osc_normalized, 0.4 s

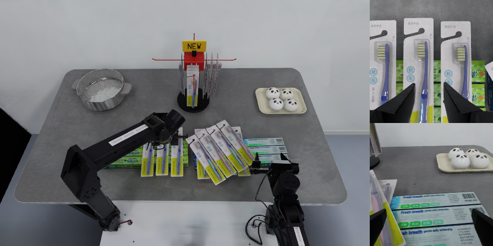R 239 -304 112, 97 -2 -26, -2 -100 -3, 92. L 302 106 116, 39 3 -92, 4 -100 -2, 30. Camera -153 3 918, 56 3 -83, 2 -100 -2

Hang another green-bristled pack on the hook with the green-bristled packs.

[0.000, 0.000, 0.000, 0.000, 0.000, 0.000, -1.00, -0.040, 0.039, -0.063, -0.007, 0.072, 0.003, 0.35]
